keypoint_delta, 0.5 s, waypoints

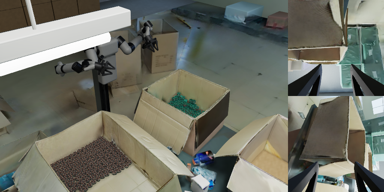R -228 879 1606, 89 42 19, 45 -86 -25, 53. L 96 873 1950, 52 69 -51, 70 -1 71, 42. Base. Camera 2072, 0 56 83, 100 0 0

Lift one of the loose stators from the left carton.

R521498496533442514501443505 L501499500503499503497499496 B500500499
